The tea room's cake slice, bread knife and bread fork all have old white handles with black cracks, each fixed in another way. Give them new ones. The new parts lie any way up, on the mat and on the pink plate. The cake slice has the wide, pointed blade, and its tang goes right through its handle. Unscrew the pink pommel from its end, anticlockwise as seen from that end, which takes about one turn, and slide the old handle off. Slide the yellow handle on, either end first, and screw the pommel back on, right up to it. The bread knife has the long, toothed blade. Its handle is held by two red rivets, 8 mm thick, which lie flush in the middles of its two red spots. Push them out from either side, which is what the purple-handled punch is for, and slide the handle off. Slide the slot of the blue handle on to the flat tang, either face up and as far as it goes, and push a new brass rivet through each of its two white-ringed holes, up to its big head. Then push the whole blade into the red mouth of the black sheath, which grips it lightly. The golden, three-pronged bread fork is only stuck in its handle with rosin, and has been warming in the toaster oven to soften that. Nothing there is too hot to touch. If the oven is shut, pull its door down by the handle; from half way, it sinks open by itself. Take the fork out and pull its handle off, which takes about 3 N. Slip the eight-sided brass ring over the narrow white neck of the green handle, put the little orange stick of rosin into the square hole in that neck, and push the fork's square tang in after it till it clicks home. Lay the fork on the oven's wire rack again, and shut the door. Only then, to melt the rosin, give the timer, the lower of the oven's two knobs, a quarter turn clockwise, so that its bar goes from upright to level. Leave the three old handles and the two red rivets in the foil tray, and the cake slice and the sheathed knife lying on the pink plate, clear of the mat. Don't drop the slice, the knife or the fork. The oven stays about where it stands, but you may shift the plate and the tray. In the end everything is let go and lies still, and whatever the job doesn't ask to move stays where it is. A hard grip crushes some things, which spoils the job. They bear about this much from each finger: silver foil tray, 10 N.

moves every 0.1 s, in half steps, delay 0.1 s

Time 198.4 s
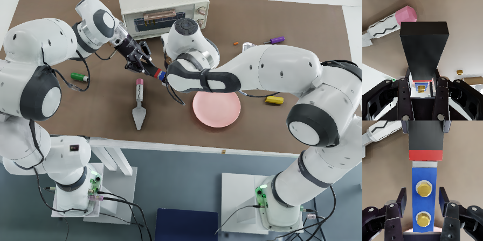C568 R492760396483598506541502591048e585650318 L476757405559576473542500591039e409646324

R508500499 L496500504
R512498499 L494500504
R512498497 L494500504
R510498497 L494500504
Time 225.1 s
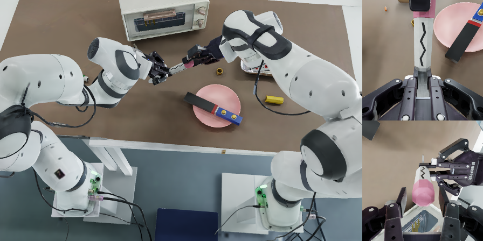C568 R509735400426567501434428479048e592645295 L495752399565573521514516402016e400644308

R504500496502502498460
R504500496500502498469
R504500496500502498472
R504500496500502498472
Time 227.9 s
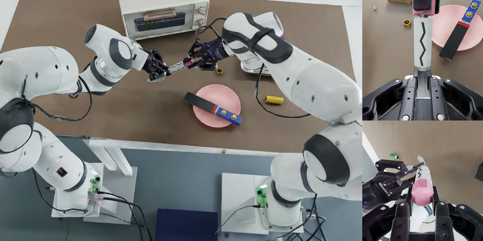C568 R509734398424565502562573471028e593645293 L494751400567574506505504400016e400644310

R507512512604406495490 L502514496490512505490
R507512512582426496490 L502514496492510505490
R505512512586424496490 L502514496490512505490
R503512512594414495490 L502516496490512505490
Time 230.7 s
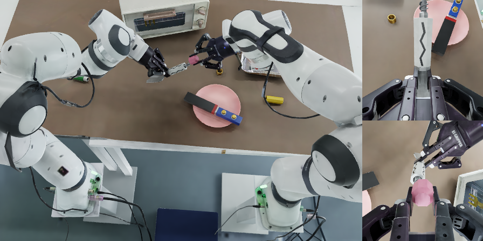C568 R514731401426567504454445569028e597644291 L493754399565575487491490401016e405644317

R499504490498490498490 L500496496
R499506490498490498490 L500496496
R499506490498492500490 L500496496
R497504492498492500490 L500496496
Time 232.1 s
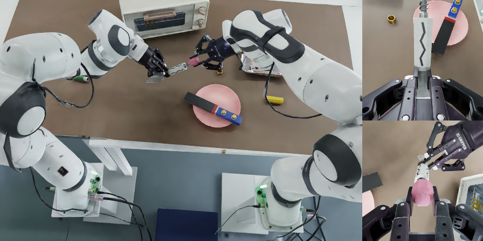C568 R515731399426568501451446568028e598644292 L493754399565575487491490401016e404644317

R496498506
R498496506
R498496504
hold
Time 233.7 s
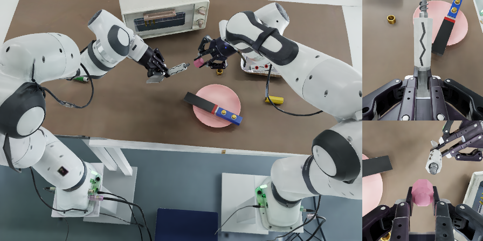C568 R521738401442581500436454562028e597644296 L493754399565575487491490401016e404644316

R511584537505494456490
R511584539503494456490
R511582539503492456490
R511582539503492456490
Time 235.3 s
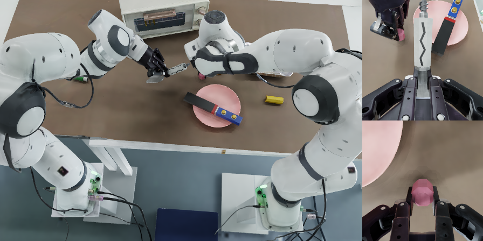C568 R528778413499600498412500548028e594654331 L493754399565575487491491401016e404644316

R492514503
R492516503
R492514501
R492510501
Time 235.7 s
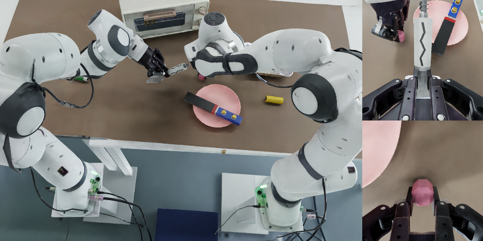C568 R528780413499600498412500547028e594655333 L493754399565575487491491401016e404644316

R494508500
R494502500
R494500500502506500490
R494500500
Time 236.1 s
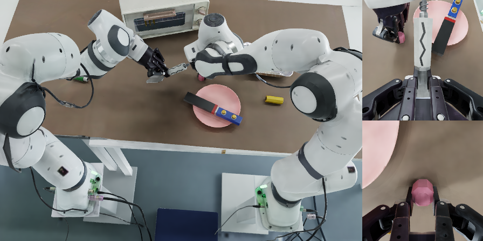C568 R528781413499600498412500548028e593655333 L493754399565575487491491401016e404644316

R494500500
R494500500502504500516
R496500500502502500516
R498500500502500500516
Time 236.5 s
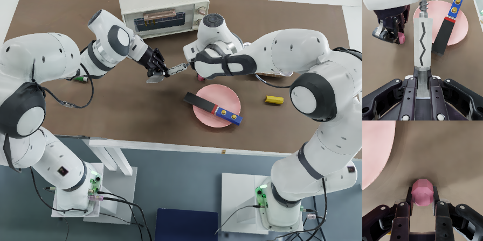C568 R527781413499600499413500549034e593655333 L493754399565575487491491401016e404644316

R502500502500500500510
hold
hold
hold
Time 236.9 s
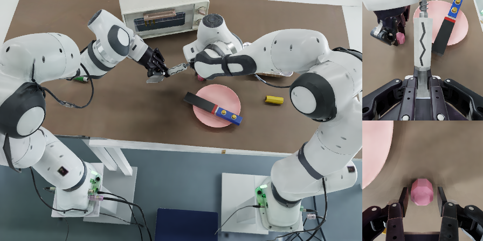C568 R527781413499600499413500550044e593655333 L493754399565575487491491401016e404644316

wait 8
R500494498
R500486498
R500464498
R500442498500502502500
R497422492500506504500
R497406486499512508500
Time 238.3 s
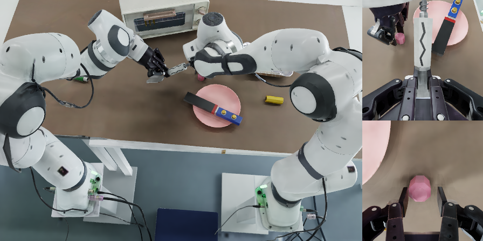C568 R526778415498600500414499551044e593654332 L493754399565575487491490401016e404644316

R496406476497520514500
R498412472497528520500
R498424468496534524500
R499438462494538529500
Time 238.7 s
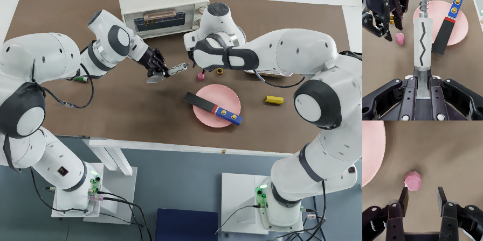C568 R523766414488599499422492562044e594651326 L493754399565575487491491401016e404644316

R497444460494542529500
R497448462494542530500
R497448462494544529500
R497448462492544529500
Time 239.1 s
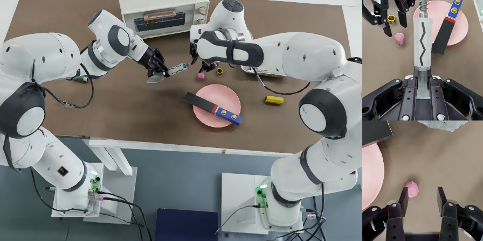C568 R520760411472596497438485577044e595649319 L493754399565575487491490401016e404644316

R497448464490544529500
R495448464488544529500
R496448466488544529500
R498448466486544529500
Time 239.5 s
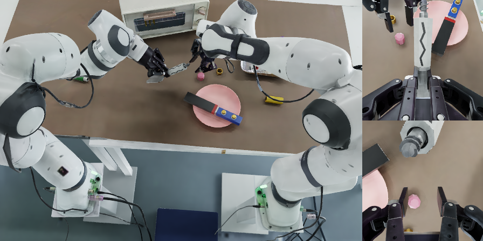C568 R516753408456590497458483589044e595647312 L493754399565575487491490401016e404644316

R498448466484544529500
R500446468480544530500
R500446466478544528500
R497444464474542530500
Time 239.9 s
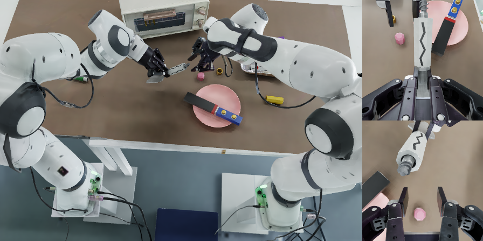C568 R513747406442582499480487597044e596645307 L493754399565575487491490401016e404644316

R495444460472540530500
R493442460470538532500
R491448461472534530500
R487454463472532528500
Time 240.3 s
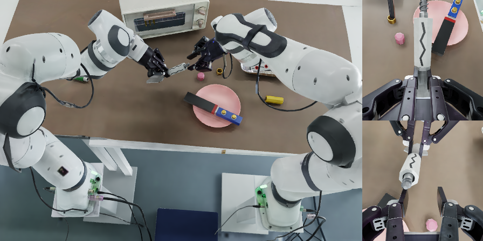C568 R511740403429570500500501600044e596645302 L493754399565575487491490401016e404644316

R479472465479524522500
R472482468483518515500
R468484470489510511500
R472492476494508506500
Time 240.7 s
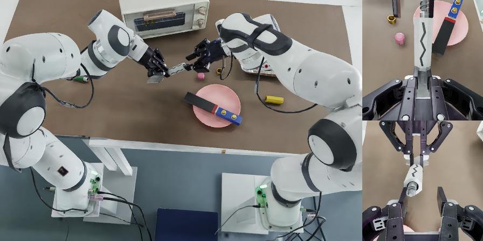C568 R508740401425566500507508599044e596645301 L493754399565575487491490401016e404644317

R476498480496506506500
R477504484498506504500 L502494498
R479508487 L502494500
R481510493 L500494500
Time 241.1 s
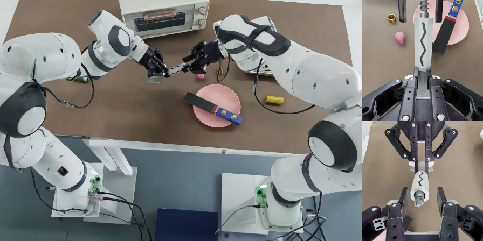C568 R505740399424565500507509599044e596645301 L493754399565575487491491401016e404644317

R482512495 L500496500
R482512497
R486510499
R488506499
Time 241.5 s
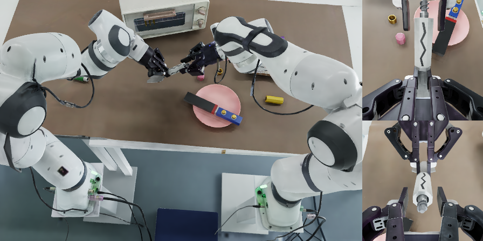C568 R504741399424565500508510599044e596645301 L493754399565575487491491401016e404644317

R490502501
R490498501
R490498501
R492500499
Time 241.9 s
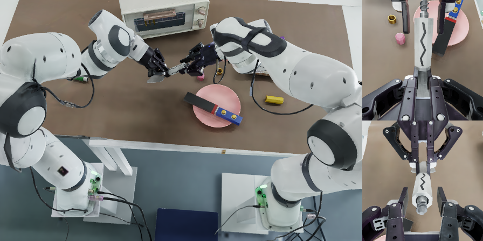C568 R503741399424564501509510599044e595645302 L493754399565575487491491401016e404644317

R496500498
hold
R504502500
R504502500
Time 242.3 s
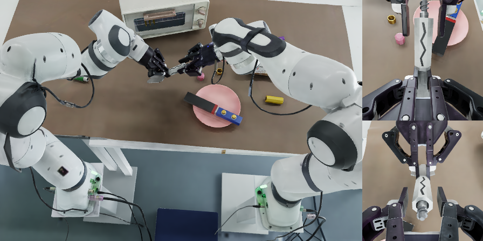C568 R502741399423564501510510599044e595645302 L493754399565575487491490401016e404644317

hold
hold
hold
hold
hold
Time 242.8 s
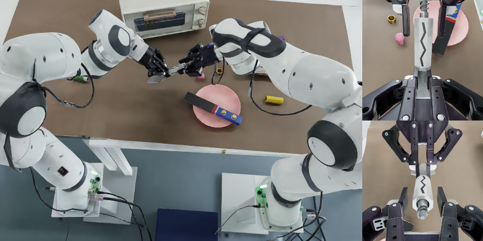C568 R502742399423564501510510599044e595645302 L493754399565575487491490401016e404644317

R502500500500500500460
R502500500500500500460
R502500500500500500460
R502498500500500500473
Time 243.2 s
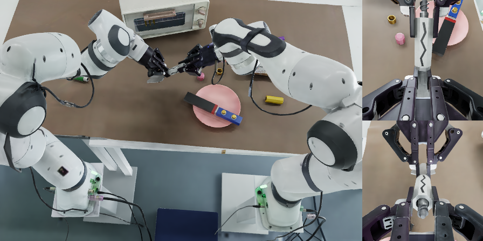C568 R502742399423564501510510599026e595645302 L493754399565575487491490401016e404644317

R502498500500500500473
R502498500500500500473
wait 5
R504496500
R510492499
R514488501
R524480500
R534472500
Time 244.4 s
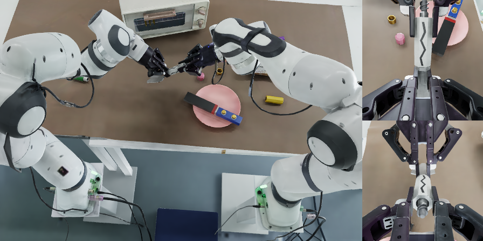C568 R503741399423564501510510599026e596645301 L493754399565575487491491401016e404644317

R546462499
R556456496
R566452493 L498504496
R572450493 L498508496
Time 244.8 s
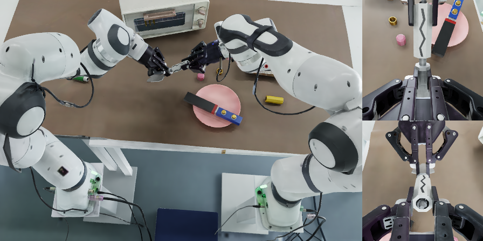C568 R507737400422562501509510599026e596644298 L493753399565575487491491401016e404644316

R574448493 L498508494
R572448491500502494490 L498508494
R568452491498502494490 L498508496
R562456492498502494490 L498506496
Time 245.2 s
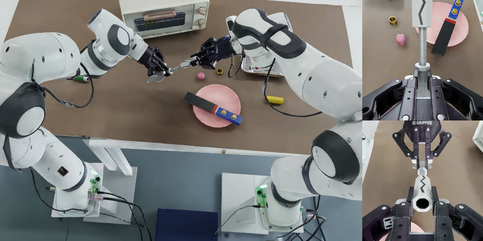C568 R516730400421562501508509599026e598644292 L493753399565575487491491401017e404644316

R550466492498502494490 L500506498
R537476491497504492490 L500504498
R534488496497504492490
R532498496495502492490
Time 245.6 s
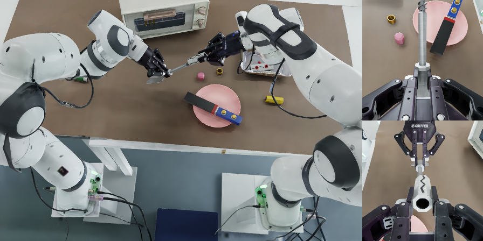C568 R521726401421562502509508599026e598644289 L493754398565575486491490401017e404644316

R550514504495502492490 L504496506
R569526513498500494490 L504494506
R565526511498500494490 L504496506
R569532517 L504494506
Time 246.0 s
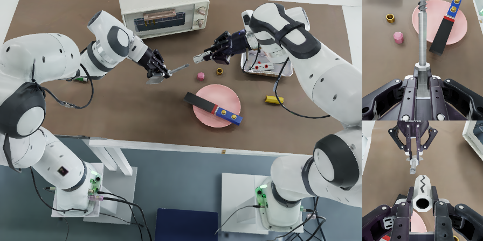C568 R529727403422562505512508599026e599644289 L493754398565575486491490401017e404644316

R572536523498496494490 L504496506
R572540529498496494490 L502496506
R577546535498496496490 L500500504
R579548538
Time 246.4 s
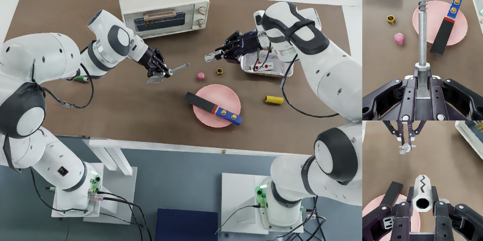C568 R539731407423563507513506599026e600644292 L493753399565575487491491401017e404644316

R577546539498494496490
R577544541500494496490
R575540545
R571538545
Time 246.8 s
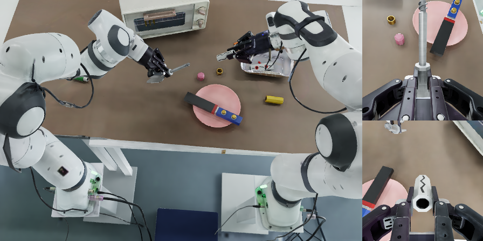C568 R552738413424564508514504599026e602644298 L493753399565575487491491401016e404644316

R574538547498494498490
R576540547498496498490
R576540547
R576542547498494498490
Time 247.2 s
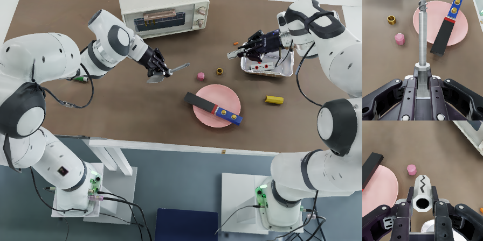C568 R563743419424564510516503599026e604645305 L493753399565575487491491401016e404644316

R578542547500494498490
R576540547500494498490
R576542547498494498490
R576544547498494498490
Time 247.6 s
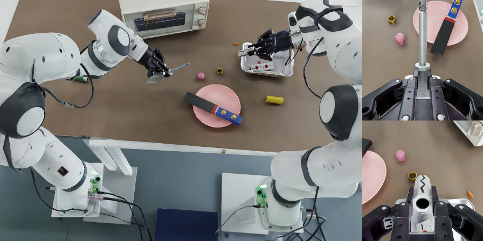C568 R575748425424564512516501599026e608646313 L493753399565575487491491401016e404644316

R569542545498494498490
R567552543498494498490
R565558539498492498490
R546548531496492498490
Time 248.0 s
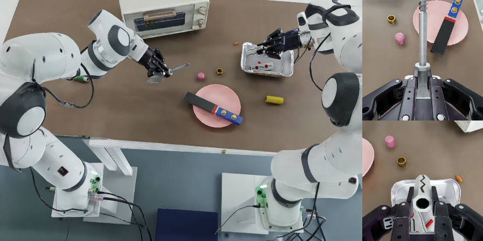C568 R586754430425564514517499599026e611648320 L493754399565575487491491401016e404644317

R532552524496492500490
R519554517496492500490
R513548511496492498490
R509546509496494498490
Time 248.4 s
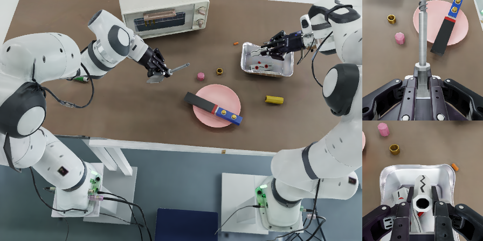C568 R590761432424564513516499599026e614651326 L493754399565575487491491401016e404644317

R507542510498496498490
R505538510
R503536510
R503528510
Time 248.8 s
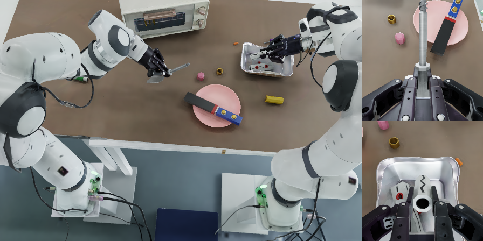C568 R590765432424564512515500599026e615652329 L493754399565575487491491401016e404644317

R501526512
R501526512
R499528512
R499524512
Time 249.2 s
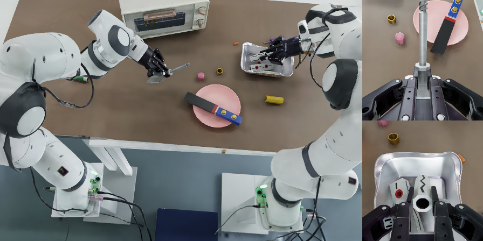C568 R591768432425565511515500599026e616653330 L493754399565575487491491401016e404644317

R499520512
R497518514
R497514514
R497510514
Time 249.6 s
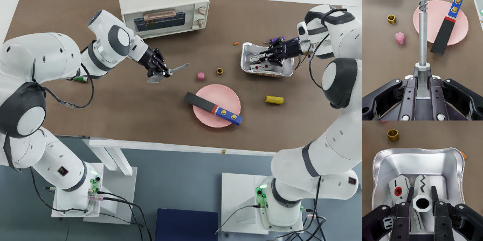C568 R591770432425565511515500599026e616654332 L493754399565575487491491401016e404644317

R495508512
R495506512
R495504510500498500514
R497504508498498500511
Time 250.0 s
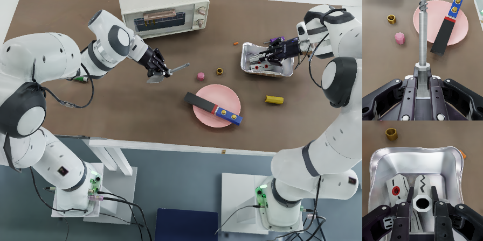C568 R591770433425565511514500599026e616654333 L493754399565575487491491401016e404644317

R498502504498500500511
R502500500498500500506
hold
R502498496
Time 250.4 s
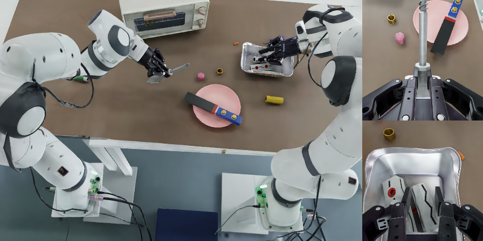C568 R590771434424565511514500599037e616655334 L493754399565575487491491401016e404644317

R502498496
R502498496
R500498496
R500498496
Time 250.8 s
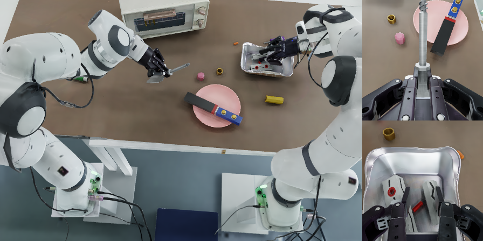C568 R591771434425565511514500599037e616655334 L493754399565575487491490401016e404644317

R500498496
R500498496
R500498496
R500498496
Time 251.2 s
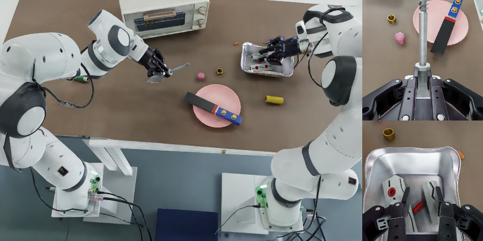C568 R591771434424565511514501599037e616655334 L493754399565575487491490401016e404644317

R500498496
R502498496
R500498496
R500498496
hold
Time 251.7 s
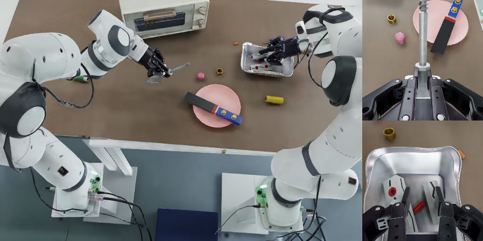C568 R591771433424565510514501599037e617655333 L493754399565575487491490401016e404644317

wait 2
R502492498
R504486498
R508464497
R512444497
R518424493502500500514
R523412486502502498514
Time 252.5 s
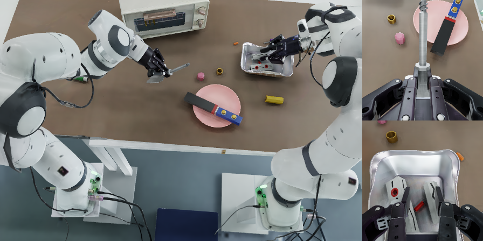C568 R592766434424565509513501599038e616654331 L493754399565575487491490401016e404644317

R529414464502502498514
R534418443
R536440419500502496500
R535462401
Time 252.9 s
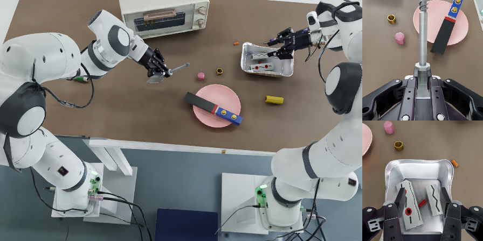C568 R597754429425565509513501599052e615650323 L493754399565575487491490401016e404644317

R529478404500502496500
R525492402502502496500
R525500400502502496500
R527506400504500496500
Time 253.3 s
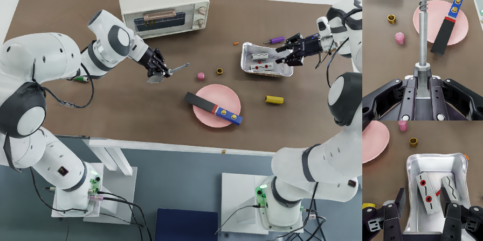C568 R602751417426567508514503599052e613647313 L493754399565575487491490401016e404644317

R529512398506500496500
R529514396506500496500
R527516400506498496500
R525526402508498495500
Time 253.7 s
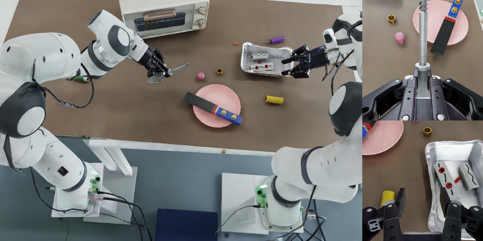C568 R607754404428569508515504599052e611645306 L493754399565575487491490401016e404644317

R523532408508498497500
R520536416508500497500
R514528439508500497500
R511528453508500495500
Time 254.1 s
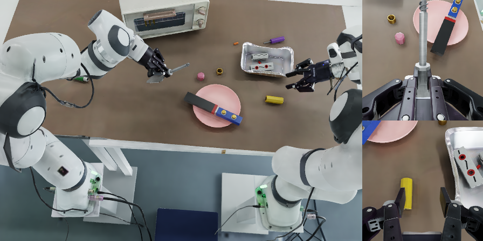C568 R610759392428569507515505599052e610644301 L493754399565575487491490401016e404644317

R511528463508500495500
R512530467510500493500
R512528469510500495500
R510524473510500495500
